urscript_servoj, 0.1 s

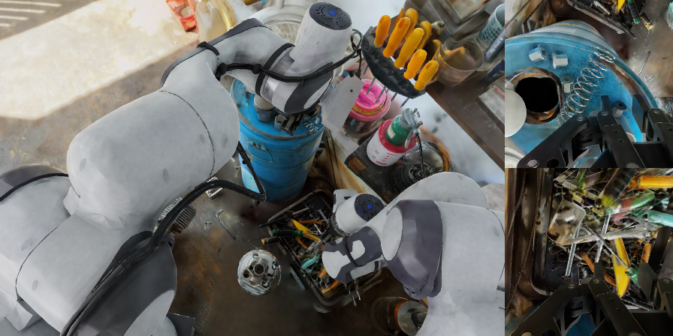R joints -1 40 -1 -143 -32 186 -25, 407 -199 222, 3 4 -100, -82 57 0, 39. L joints -17 18 -10 -101 6 116 -102, 570 -11 571, -2 6 -100, -95 31 4, 26. Camera 162 1 1286, 36 9 -93, 20 -98 -1
servoj([-0.0120, 0.7033, -0.0099, -2.4988, -0.5635, 3.2406, -0.4360]) # right
rq_move(142) # right
servoj([-0.2927, 0.3208, -0.1698, -1.7653, 0.1078, 2.0316, -1.7782]) # left
rq_move(179) # left

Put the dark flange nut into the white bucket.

rq_move(143) # right
servoj([-0.3121, 0.3218, -0.1572, -1.7475, 0.1577, 2.0069, -1.8256]) # left
rq_move(177) # left
